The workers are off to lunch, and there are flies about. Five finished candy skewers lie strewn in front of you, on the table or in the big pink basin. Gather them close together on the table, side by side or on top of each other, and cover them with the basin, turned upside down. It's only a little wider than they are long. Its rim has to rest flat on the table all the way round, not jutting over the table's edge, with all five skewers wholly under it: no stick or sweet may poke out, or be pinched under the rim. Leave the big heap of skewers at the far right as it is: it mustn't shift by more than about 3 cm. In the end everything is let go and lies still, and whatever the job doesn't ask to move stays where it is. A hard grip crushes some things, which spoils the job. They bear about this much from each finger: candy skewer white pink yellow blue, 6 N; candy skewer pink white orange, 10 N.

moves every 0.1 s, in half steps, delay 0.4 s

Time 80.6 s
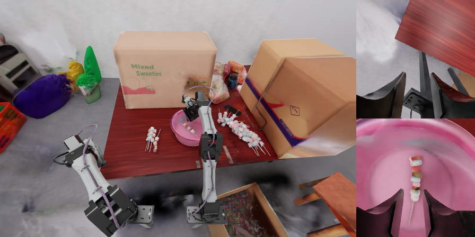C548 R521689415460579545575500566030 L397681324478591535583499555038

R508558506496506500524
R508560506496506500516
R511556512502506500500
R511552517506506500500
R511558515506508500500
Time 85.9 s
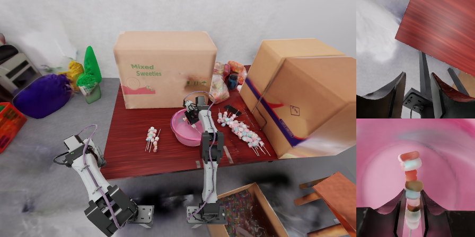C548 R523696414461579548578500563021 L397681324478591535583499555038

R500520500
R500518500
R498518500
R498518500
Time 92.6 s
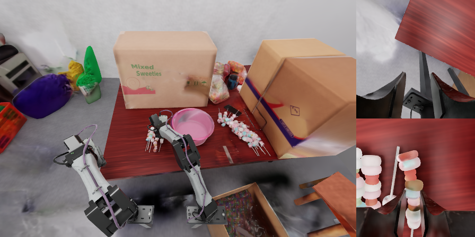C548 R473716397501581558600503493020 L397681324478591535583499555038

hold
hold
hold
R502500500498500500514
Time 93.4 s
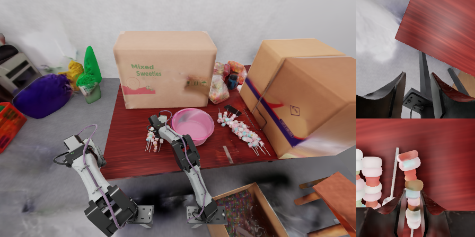C548 R472716397502580560600502493022 L397681324478591535583499555038

hold
hold
R500462500
R500426500
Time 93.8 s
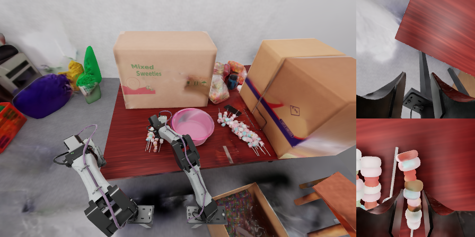C548 R472717397503580559600502493029 L397681324478591535583499555038

R500384500504500502500
R502356496508500504500
R507340488510498506500
R507360488510498506500
R506340490514498507500
R510334492514496507500
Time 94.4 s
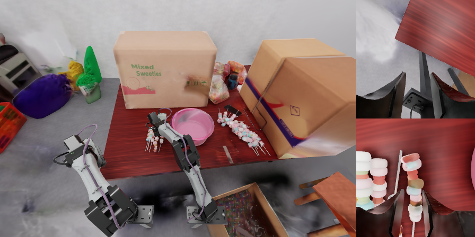C548 R472710398503581559600502493029 L397681324478591535583499555038

R514322491514496505500
R513352487512496505500
R532358496514492501500
R550368504512486495500
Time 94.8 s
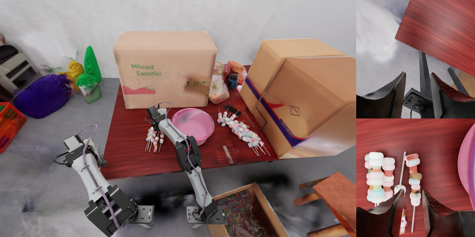C548 R472696397502579561600503493029 L397681324478591535583499555038

R573392510507480488500
R587422516503476484500
R584476504493474480500
R560500491491476482500
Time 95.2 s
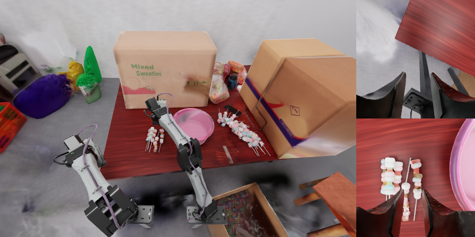C548 R472678399499576565600505496029 L397681324478591535583499555038

R535504486494478490500
R523504485496480494500
R514480493504482502500
R510456502512486505500
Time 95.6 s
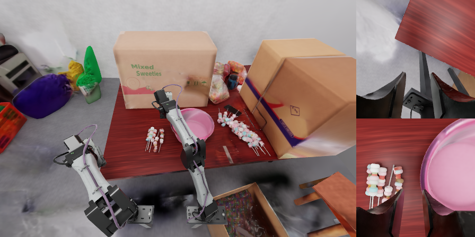C548 R485669403501574567600497502029 L397681324478591535583499555038

R510446506516490509500
R510448506516490509500
R508454504514490509500
R508458506512492507500
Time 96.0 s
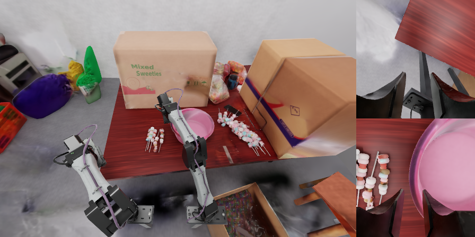C548 R490679400503581558599489510029 L397681324478591535583499555038

R504456506512492507500
R502452506512494509500
R500454504512494509500
R498452502512494509500
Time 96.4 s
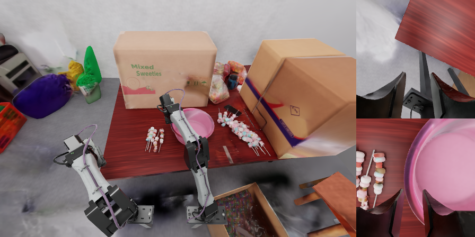C548 R492680400502581559598488513029 L397681324478591535583499555038

R498452502512496509500
R498448502512496509500
R496448502515496511500
R498452502512496509500
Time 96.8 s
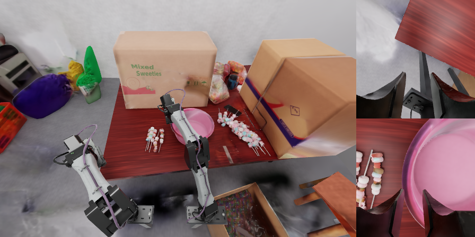C548 R493681400502581559598487514029 L397681324478591535583499555038

R498462504510498508500
R498482506506498504500
R498502504
R498508500
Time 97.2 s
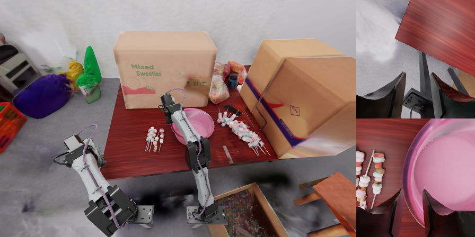C548 R493678400500579561598489515029 L397681324478591535583499555038

R500508500
R500508498
R500508498
R500508498
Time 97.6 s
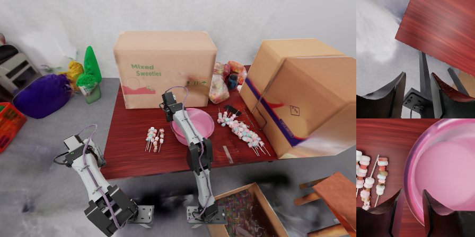C548 R493673401497577564598491515029 L397681324478591535583499555038

R500508498
R500506498
R500504500
hold
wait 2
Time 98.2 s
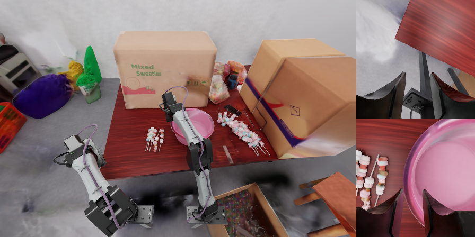C548 R493674401497577564598491515029 L397681324478591535583499555038

R500528500498500500528
R502556500498500500528
R502572500498500500518
R500556506
R497524516512500505500
R495504518514500507500
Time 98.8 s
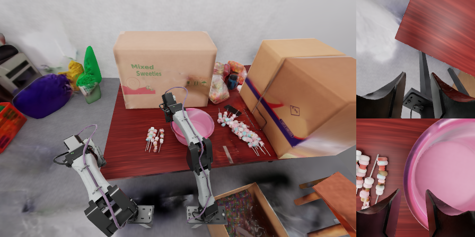C548 R493677401498578563598490516047 L397681324478591535583499555038

R497496516514500505500
R497490516514500505500
R497488512512500505500
R498488510510500506500
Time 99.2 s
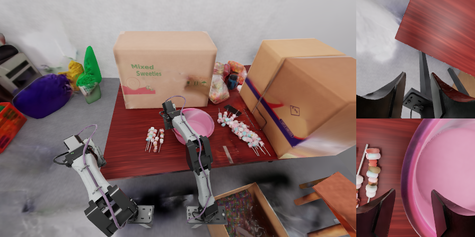C548 R494692399500581559598489516056 L397681324478591535583499555038

R498486510510500504500
R498486508508500504500
R498488508508500504500
R500488506508500504500
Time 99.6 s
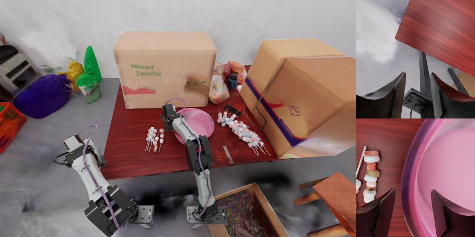C548 R493696400499580560598489516056 L397681324478591535583499555038

R500488504506500504500
R500482506506500504500
R500474508508500504500
R500474506506500504500
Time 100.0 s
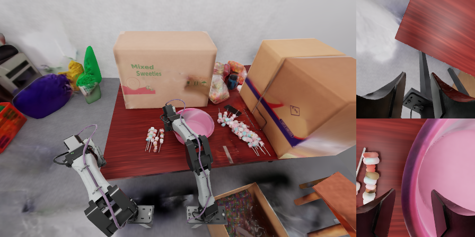C548 R493698400498579561598490516056 L397681324478591535583499555038

R500476504506500504500
R500476504506500502500
R500478504
R500484504
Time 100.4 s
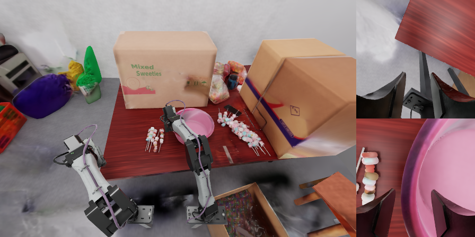C548 R493699400498579561598490516056 L397681324478591535583499555038

R502492502
hold
hold
hold
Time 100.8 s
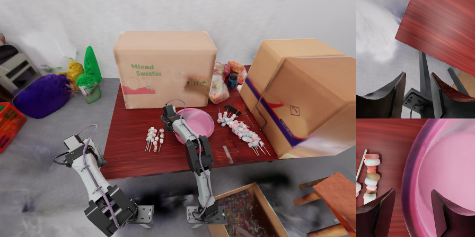C548 R493696401498578563598490516056 L397681324478591535583499555038

hold
R500502500498500500460
R500502500498500500460
R500502500500500500460
R500502500500500500483
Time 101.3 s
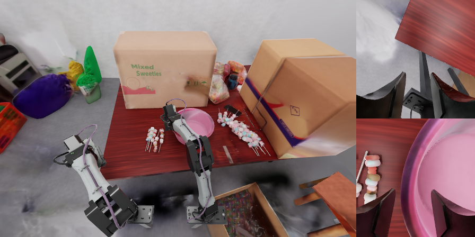C548 R493695401497577564598490516056 L397681324478591535583499555038

R498502498498500500492
R498502498498502500495
R498502498498502500495
R498502498498502500495
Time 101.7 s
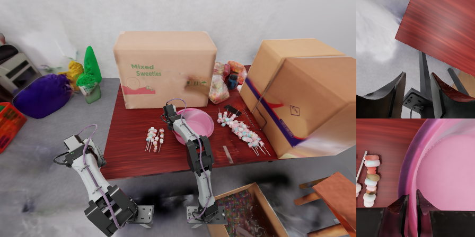C548 R493695401497577564598490516008 L397681324478591535583499555038

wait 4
R500464498
R500426498498502502495
R492388494501500514495
R487370487501500524495
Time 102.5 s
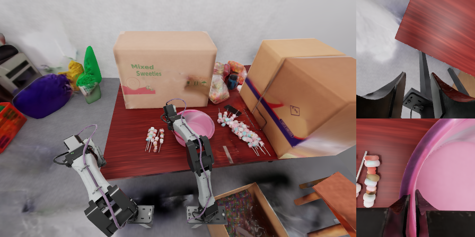C548 R493695401497577564598490516006 L397681324478591535583499555038

R491414478497498520495
R499448480497498512495
R505474486
R506478492
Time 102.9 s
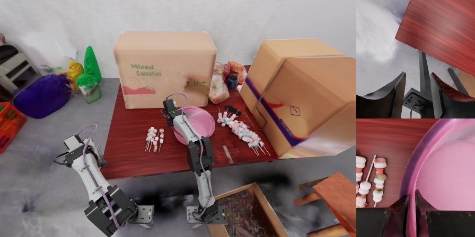C548 R492684402495576564599495514006 L397681324478591535583499555038

R504474500
R504472504508498502495
R504470504508498502495
R502474504506498502495
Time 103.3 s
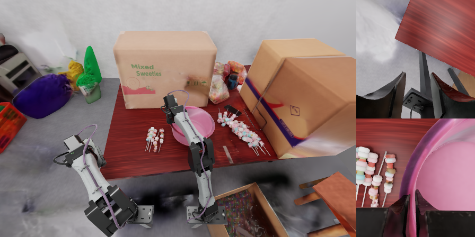C548 R491678399490579561599501514006 L397681324478591535583499555038

R500482504
R498490506
R498498504
hold
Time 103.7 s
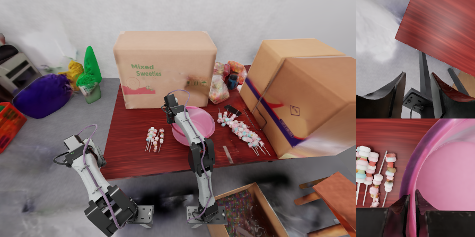C548 R491677398490578561599502514006 L397681324478591535583499555038

hold
R500504500
R500504500
R500506500
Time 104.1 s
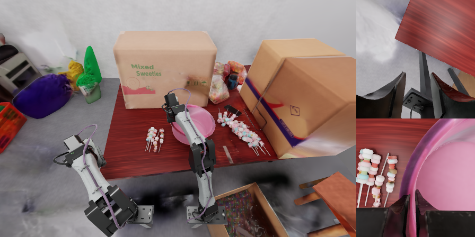C548 R491674399489577563599503514006 L397681324478591535583499555038

R500504500
R500504500
R500504500
R500504500
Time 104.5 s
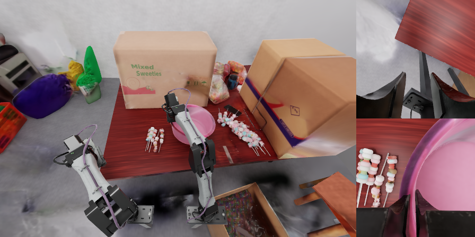C548 R491674399489577563599503515006 L397681324478591535583499555038

R500504500
R500504500
R500504500
R500504500
R500504500
R492472490499502516495
R481438483498502532495
R473408475496504546495
R468386469497506554495
R464382462497506558495
R460384456495504562495
R458388456493504562495
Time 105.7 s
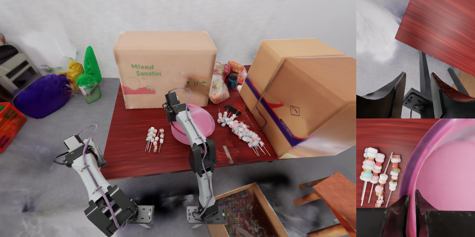C548 R490671399483577562598509515006 L397681324478591535583499555038

R456392458491504565495
R454396462491504565495
R454398462491502567495
R452396466493502568495
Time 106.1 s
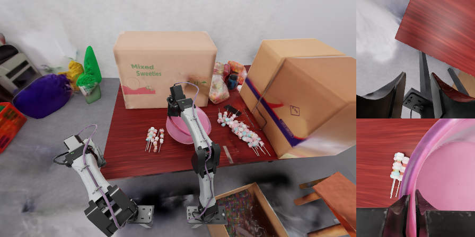C548 R486656396467570563594533513006 L397681324478591535583499555038

R451392472497502568495
R447398479499502570495
R445408485499502570495
R445418491497502570495
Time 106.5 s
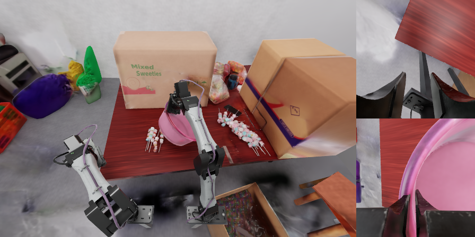C548 R482644391451562561582556508006 L397681324478591535583499555038

R448418495499500572495
R448418495501500572495
R448418493503500572495
R446422493506500574495
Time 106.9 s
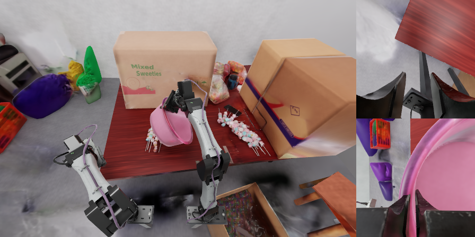C548 R476633388438549561564577504006 L397681324478591535583499555038

R446424493508498574495
R441434491510496574495
R439440487510496576495
R443450485510496576495
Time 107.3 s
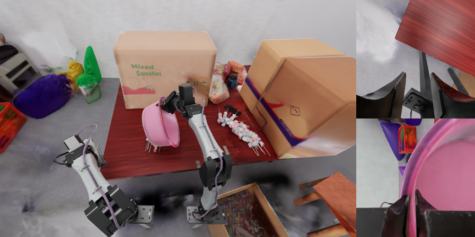C548 R472629389430533563541591498006 L397681324478591535583499555038

R447454485512498576495
R453464488514500577495
R458478496512504578495
R464510504510504574495
